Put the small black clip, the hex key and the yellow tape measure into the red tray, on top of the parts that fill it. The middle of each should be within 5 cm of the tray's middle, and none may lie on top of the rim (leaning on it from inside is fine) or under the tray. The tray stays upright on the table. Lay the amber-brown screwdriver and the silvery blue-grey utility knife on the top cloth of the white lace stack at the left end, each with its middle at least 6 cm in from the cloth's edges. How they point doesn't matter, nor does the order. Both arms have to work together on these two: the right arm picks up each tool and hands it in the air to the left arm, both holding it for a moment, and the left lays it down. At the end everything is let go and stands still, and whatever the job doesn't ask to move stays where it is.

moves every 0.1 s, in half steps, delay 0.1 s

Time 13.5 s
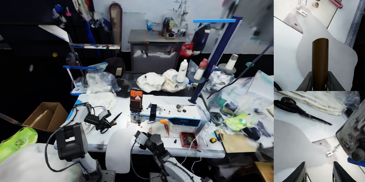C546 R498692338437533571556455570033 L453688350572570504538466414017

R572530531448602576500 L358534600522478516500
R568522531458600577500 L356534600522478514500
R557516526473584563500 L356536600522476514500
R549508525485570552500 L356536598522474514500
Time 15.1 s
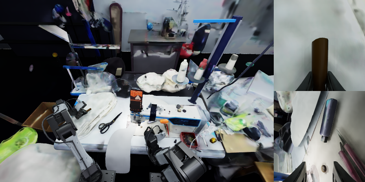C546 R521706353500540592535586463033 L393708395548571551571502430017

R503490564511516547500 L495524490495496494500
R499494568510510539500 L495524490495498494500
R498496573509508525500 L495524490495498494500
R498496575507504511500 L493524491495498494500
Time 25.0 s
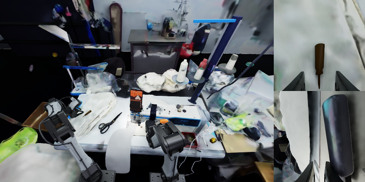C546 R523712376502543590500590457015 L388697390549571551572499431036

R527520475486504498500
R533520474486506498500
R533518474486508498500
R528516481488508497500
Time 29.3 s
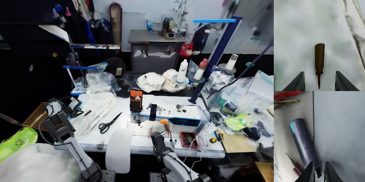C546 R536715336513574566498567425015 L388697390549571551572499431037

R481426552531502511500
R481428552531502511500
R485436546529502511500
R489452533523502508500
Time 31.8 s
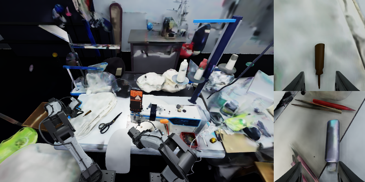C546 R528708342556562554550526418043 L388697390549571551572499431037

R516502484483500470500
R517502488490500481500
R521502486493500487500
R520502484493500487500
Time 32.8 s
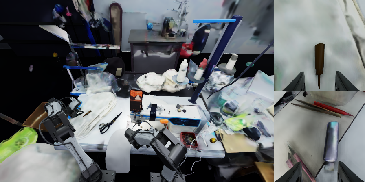C546 R528708342562558552554515417043 L388697390549571551572499431037

R513504491495500492500
R509504493
R506502497
hold
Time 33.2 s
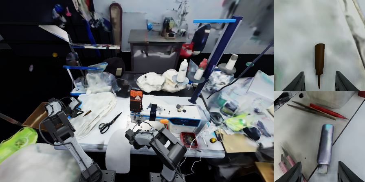C546 R530708340565557551555511417043 L388697390549571551572499431037

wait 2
R505510513502500504500
R511520527505498506500
R517528530505500506500
R518528532505500506500
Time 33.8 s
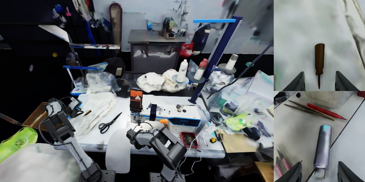C546 R532710341565557550554510417043 L388697390549571551572499431037

R511528529505498506500
R511528525504498504500
R506520515
R501514510502500502500
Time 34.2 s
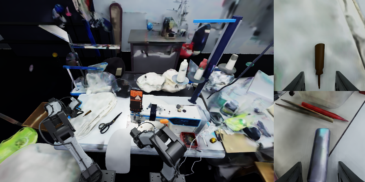C546 R536715343566558549553510416043 L388697390549571551572499431037

R497506508
R495502509
R495498511
R495498511504500504500
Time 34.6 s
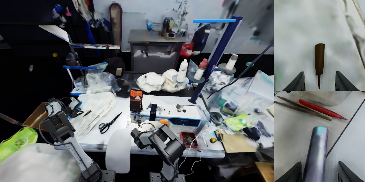C546 R537717342566558548554508416043 L388697390549571551572499431037

R495498511504500504495
R493498511504500504495
R495498509504500504494
R495498509504500504494
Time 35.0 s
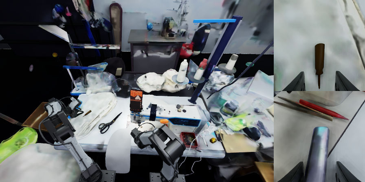C546 R537717343566558548553510416038 L388697390549571551572499431037

R497498506502500502494
R496498504502500502494
R498498502500500500494
R498498502500500500494
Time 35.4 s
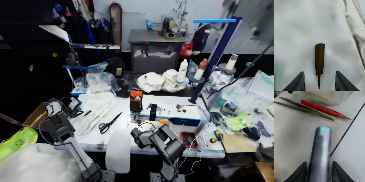C546 R536717343565558549553511416029 L388697390549571551572499431037

R498498502500500500494
R498498500500500500494
R500498500500500500494
R500500498500500500494
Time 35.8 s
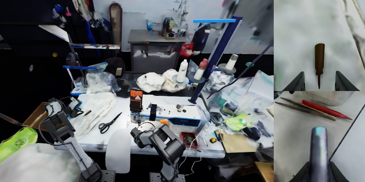C546 R536716344565558549553511416023 L388697390549571551572499431037

R500500498500500500495
R500500498500500500495
R500472484494500497507 L518496484495504507515
R501442470487500493500 L535494468491510513515
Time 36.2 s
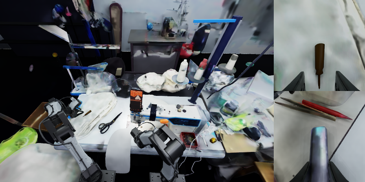C546 R536716344565558549553511416022 L388698390549571551572499431040

R477426472492482501500 L548490459490514515508
R451424477499466512500 L550472458494516519500
R433442473500442520500 L565458451497522526500
R422462466499426524500 L578458437495528533500
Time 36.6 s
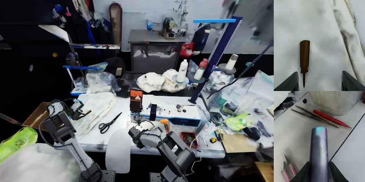C546 R531704342558558557561514422022 L394699385549575544569498428051

R417476455495412525500 L600456417496536541500
R405474454497404528500 L611452406499544546500
R395472455499398530500 L620450399505550550500
R386470452499394532500 L618450399511554551500
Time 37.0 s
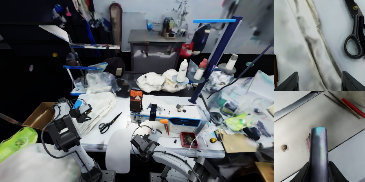C546 R522697335523563574585525453022 L411692373544583535554506416051

R380468452504388534500 L614456399517554548500
R372464449506384538500 L608460400521554546500
R370454448510380541500 L586470416522546536500
R368440448515380547500 L567476432523540530500
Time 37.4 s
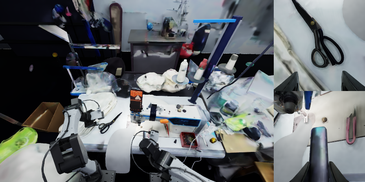C546 R511693329481562576592539491022 L430684359536588532529522407051

R372430451521378548500 L551484446521532524500
R374420449528378551500 L545490451518530520500
R385414456532380553500 L558482443529540523500
R393414457536382552500 L569476432539548524500
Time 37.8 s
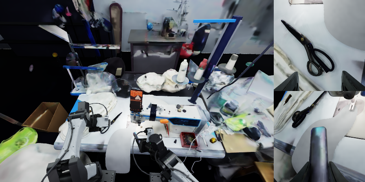C546 R499688326440553560578555530022 L442680349533588535507534406051

R408424464533392549500 L582468421552560521500
R420424468533402547500 L586462418560564518500
R435426477528424539500 L579466427557562510500
R451430489526444533500 L573470434555558504500
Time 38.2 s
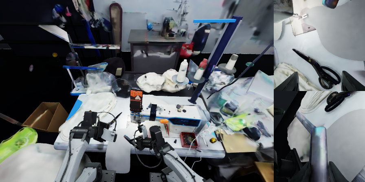C546 R487688324413541527549567556022 L456675336539581543476554420051

R469438495525466526500 L551476454542544501500
R484456498518482516500 L539486468532532501500
R489462495515488512500 L521490488522516500500
R491462495515488512500 L506496497514506500500
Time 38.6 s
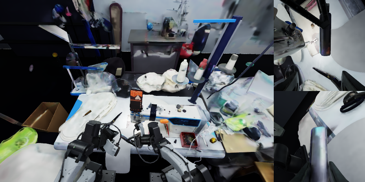C546 R483685325407534514535569563022 L468671324553571547455570445051

R491462495515488512500 L497496506510498501500
R489462495515488512500 L497496508510498501500
R489462495515488512500 L497496508510498501500
R489462495515488512500 L497498508510498501500
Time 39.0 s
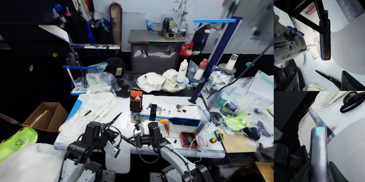C546 R483685325407534514535569564022 L469671323554570547454571447051

R491466495513490513500 L497496508510498501500
R493474495511492509500 L497496508508498501500
R497482494507494505500 L499496506
R500492496 L498498504
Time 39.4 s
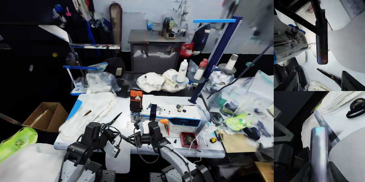C546 R482681324405529512529567569022 L468670324554568549454573449051

hold
hold
R500504502
R500504502
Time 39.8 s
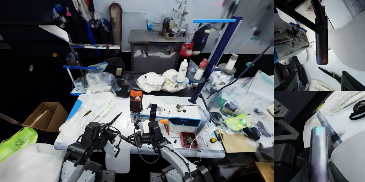C546 R481680324404528511527566570022 L468670324553568550454573450051

hold
hold
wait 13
L510506515504496498500
L520510532508492495500
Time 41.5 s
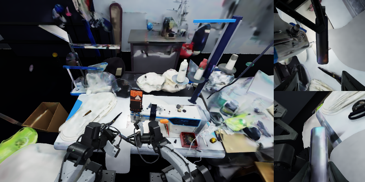C546 R481680324405528511528566570022 L468670324553568550454573450051

L531522543508492495500
L537524548508492495500
L533526543504494496500
L528526533502494498500
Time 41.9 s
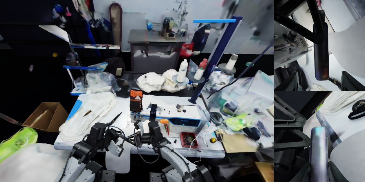C546 R481680324405528511528566570022 L473676327554568550453573451051

L514514521502496498500
L509508509500498500500
L503500510500496500495
L501500508500496500495
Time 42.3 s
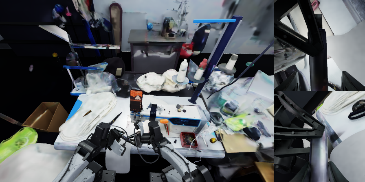C546 R481680324405528511528566570022 L475680329554568549453573450050

L501498508500496500490
L503498508500496498491
L501498508500496498494
L503498508
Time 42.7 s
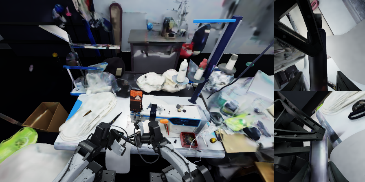C546 R481680324405528511528566570022 L475680329554569549453573450039

L501498508
L501498506
L500498504
L500498502502500500495
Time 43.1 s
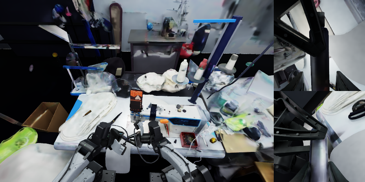C546 R481680324405528511528566570022 L475680330554568549454573449038

L500498502502500500495
L500498500500500500490
L500500500500500500490
L500500498500500500490
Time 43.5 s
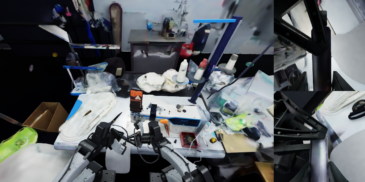C546 R481680324405528511528566570022 L475680330554568550454573449030

L500500498500500500490
L500500498500500500490
L502498500500502500490
L502498500500502500495
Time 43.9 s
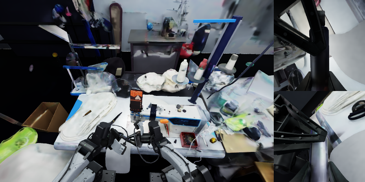C546 R481680324405528511528566570023 L475680330553568550454573449019

L502498500500500500495
L502498500500500500495
L502498500500500500505
hold
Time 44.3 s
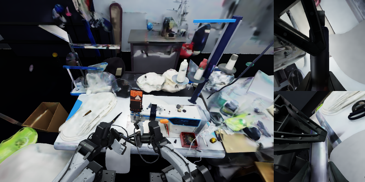C546 R481680324405528511528566570022 L475680330553568550454573449019

hold
R500500498500500500522
R500500498500500500522
R500500498500500500513
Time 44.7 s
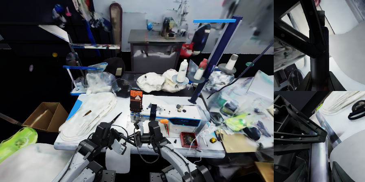C546 R481680324405528511528566570037 L475680330553569550454573449019

R502500500
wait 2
R526504479494494499500
R550506458488488497500
R576510462487498491495
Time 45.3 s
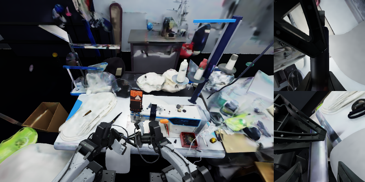C546 R482681324405529511528567569044 L475680330553569550454573449019

R587512465486508485495
R595530482487528473493 L483490476496504502500
R600548493484544462500 L469484451490508505500
R608562498483558454500 L458476450488504503500
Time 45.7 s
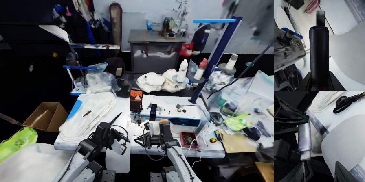C546 R498681323409536522542567562036 L474679329553569549454572449019

R621570503480566448500 L455478459486500503500
R632572508480572446500 L445490476478490504500
R636576508478574446500 L438504486473482507500
R640574507480578446500 L416512505460466504500
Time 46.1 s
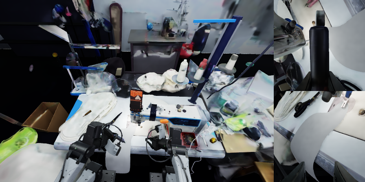C546 R514686326429553546570557542035 L468673326551570551457571445019

R644574507480580446500 L401518515454454501500
R648570506480584448500 L390520528451446495500
R652564508483588450500 L395522531453448491500
R656554511489590449500 L416520525463460488500
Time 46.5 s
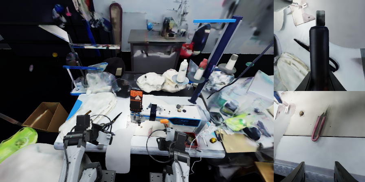C546 R537696328472572564594534502035 L447673334532581549480556419019

R658544513494590448500 L434518519471468489500
R646536515497584452500 L447516512476474486500
R632534512497576456500 L447514510478474486500
R597532508496556466500 L422520522474462481500
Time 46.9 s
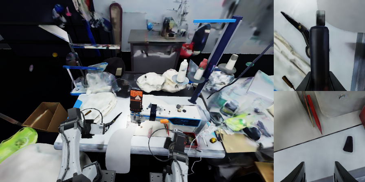C546 R554703329510577563594515468035 L435676339526587542499543410019

R569528505495540474500 L401528533467454475500
R536518500498522484500 L378536541467446473500
R514514497497508492500 L370540544469444473500
R505510493 L370544542473446477500
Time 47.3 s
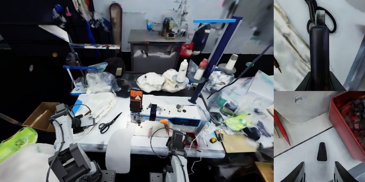C546 R564709329531578554586501448035 L414680348523591535529528408019

R506506495 L370546544474448479500
R506506495 L372554542474450481500
R506506495 L371562538472450483500
R506506495 L392566526474456483500
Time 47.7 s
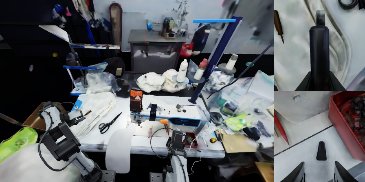C546 R564709329532579553585501448035 L389688359522592532555515418019

R506506495 L411568516474462485500
R506506495 L442558504478472486500
R504504498 L462552500483480488500
L479558494489490491500
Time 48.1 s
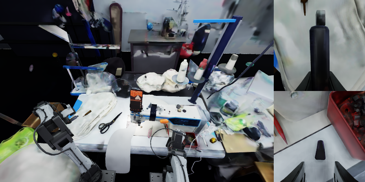C546 R565710329532579553585500448035 L373697366520594529570507429019

L487570493494496497500
L497576488493498495500
L508584479491500493500
L513566474489500489500
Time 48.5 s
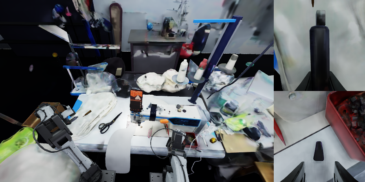C546 R565710329534578553585499447035 L370704368519594529572507431019

L519546468487500487500
L515526472489500489500
L515522472489500491500
L517522472489500491500
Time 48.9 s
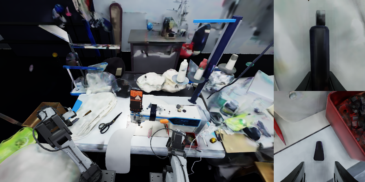C546 R565710329534578553585499447035 L371709367520594528572506431019

L515522472489500491500
L517522472489500491500
L517522472489500489500
L515518474491500491500
L510512481493500493500
L509508487495500494500
